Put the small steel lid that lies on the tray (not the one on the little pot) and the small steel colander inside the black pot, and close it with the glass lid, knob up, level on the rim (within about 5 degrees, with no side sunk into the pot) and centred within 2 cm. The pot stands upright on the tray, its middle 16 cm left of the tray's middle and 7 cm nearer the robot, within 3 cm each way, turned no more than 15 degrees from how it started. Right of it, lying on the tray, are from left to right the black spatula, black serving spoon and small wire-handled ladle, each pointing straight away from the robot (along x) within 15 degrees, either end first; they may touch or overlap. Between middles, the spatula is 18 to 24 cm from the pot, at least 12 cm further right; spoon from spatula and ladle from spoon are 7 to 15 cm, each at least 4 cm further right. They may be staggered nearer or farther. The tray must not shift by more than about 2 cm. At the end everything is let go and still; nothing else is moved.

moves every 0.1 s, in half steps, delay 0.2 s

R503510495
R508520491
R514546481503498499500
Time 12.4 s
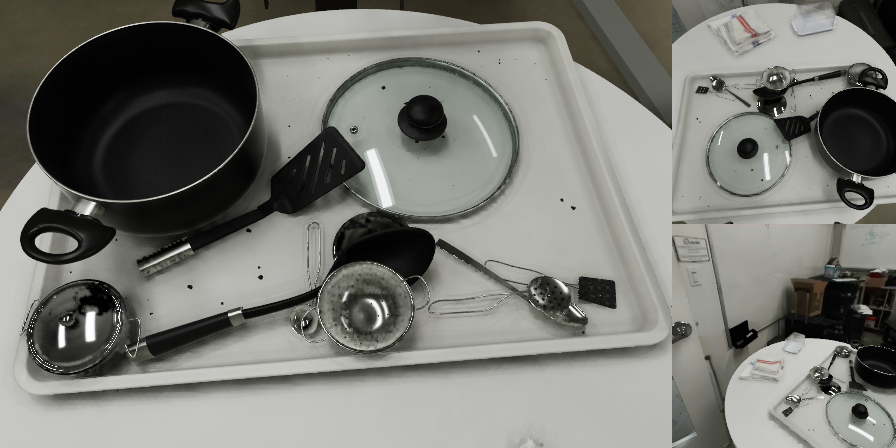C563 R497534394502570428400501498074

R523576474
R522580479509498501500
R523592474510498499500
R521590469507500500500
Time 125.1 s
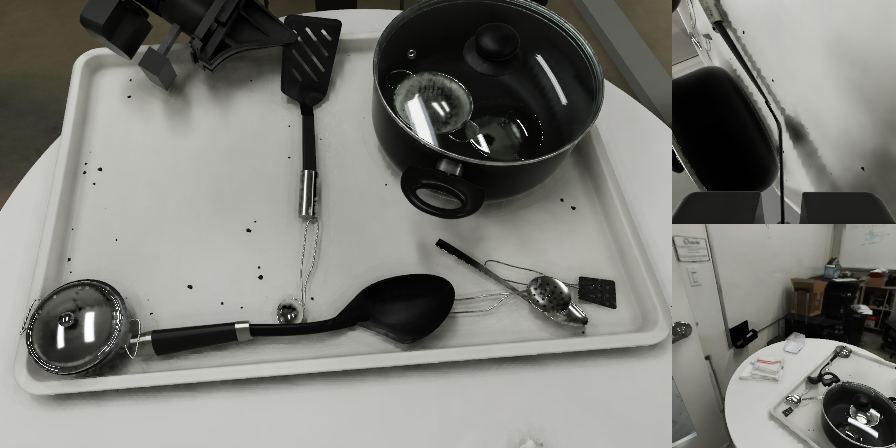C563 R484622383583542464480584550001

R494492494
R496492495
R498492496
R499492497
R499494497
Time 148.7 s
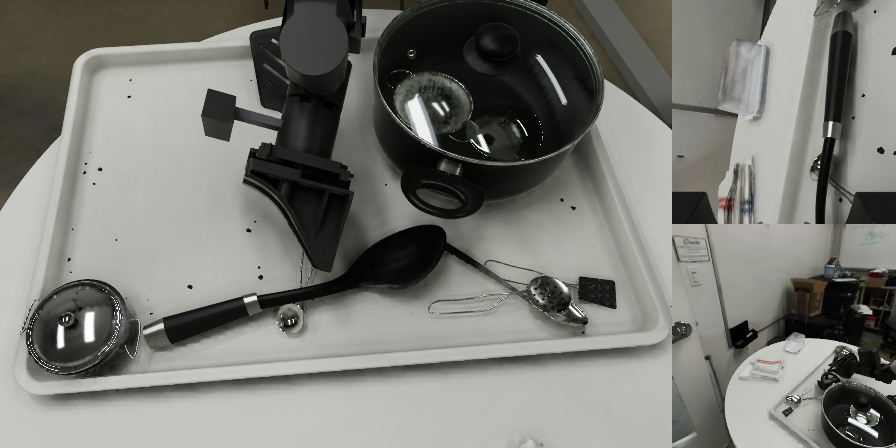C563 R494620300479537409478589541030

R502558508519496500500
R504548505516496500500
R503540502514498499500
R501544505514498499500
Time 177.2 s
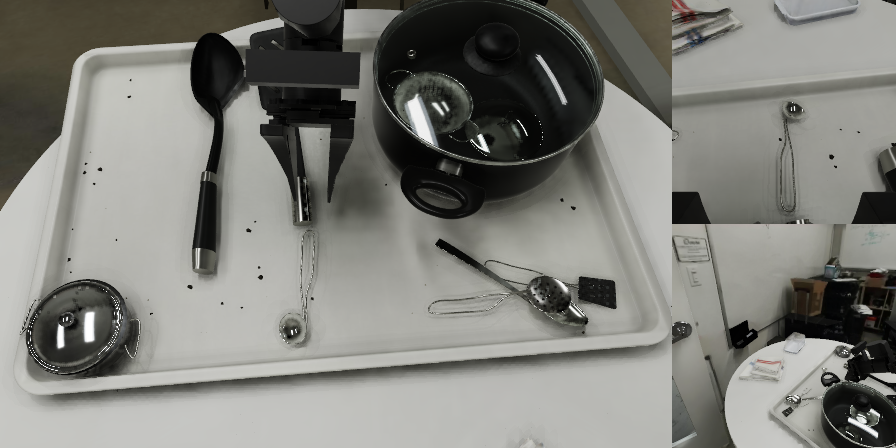C563 R491623323497557418400501504034

hold
hold
hold
hold
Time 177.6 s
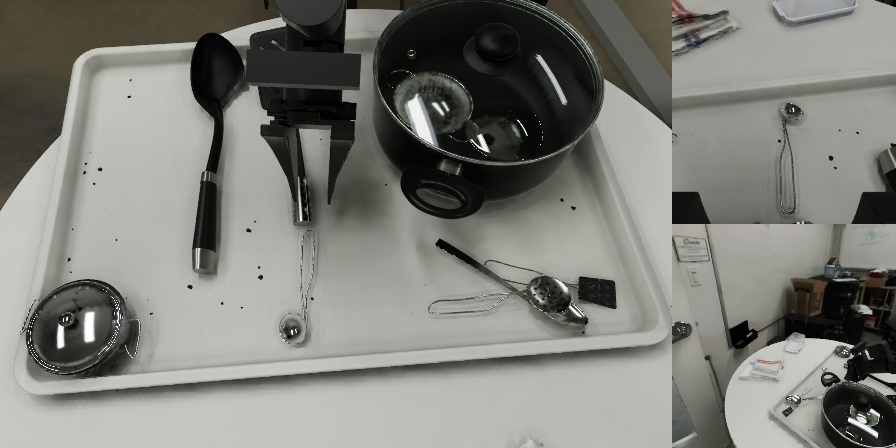C563 R491623323496557418400501505034

hold
R500504493
R498508487500498500500
R497518475
R495532474504496500500
R494540475507494500500
R492546486512494500500
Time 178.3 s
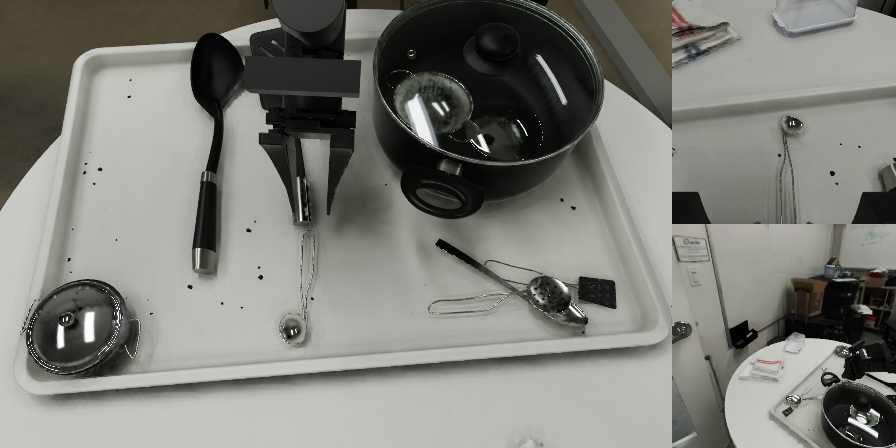C563 R491623317496553415400501505034

R494542499512496500500
R496542507513496501500
R495538509512496500500
R496536507512496500500
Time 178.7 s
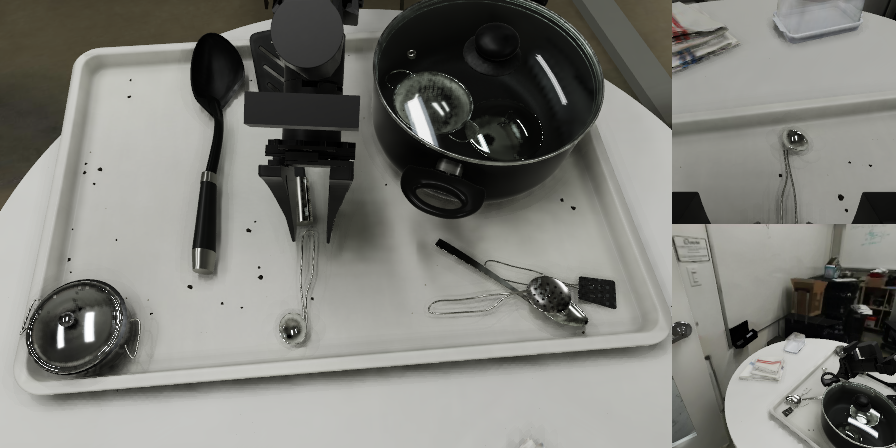C563 R491627312497553415400501505034

R494530510511496502500
R494530513511496502500
R494530513509496501500
R495530511509496501500
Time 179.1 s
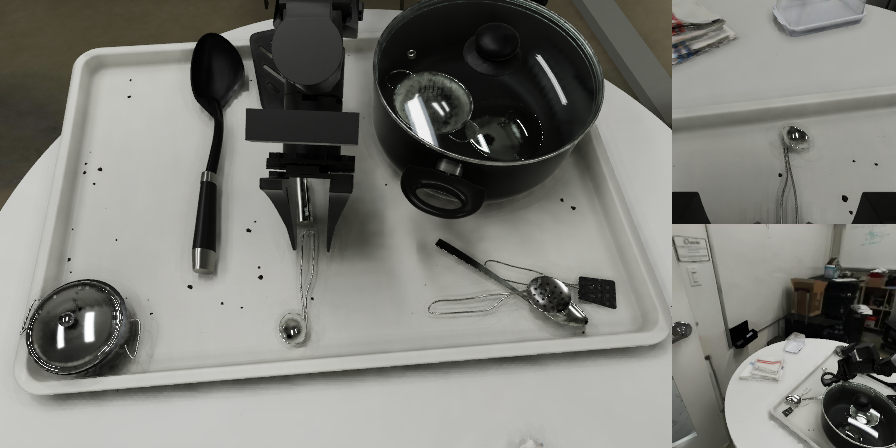C563 R491630311497554416400501505034

R494528513509496501500
R496526514509496501500
R496522514509496501500
R494518513509496501500
